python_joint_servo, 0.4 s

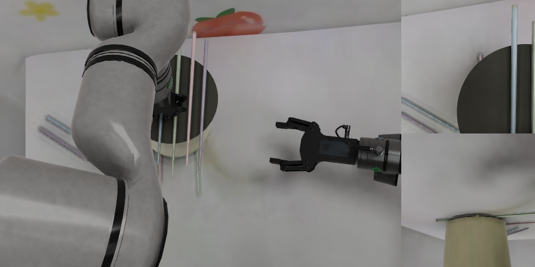R joints -1 103 -87 -63 -73 -77 -110, 310 -149 124, 39 85 -36, -91 41 -3, 62. L joints -128 -95 59 -46 158 69 181, 388 56 223, 0 1 -100, -26 -97 -1, 14. Camera 183 34 902, 22 -5 -97, -22 -98 0
right.servo_j([-0.013, 1.804, -1.513, -1.103, -1.276, -1.350, -1.923])
right.gripper.move(0.062)
left.servo_j([-2.229, -1.666, 1.037, -0.810, 2.759, 1.204, 3.151])
left.gripper.move(0.014)

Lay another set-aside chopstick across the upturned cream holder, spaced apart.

left.servo_j([-2.256, -1.488, 1.117, -1.154, 2.718, 1.042, 3.099])
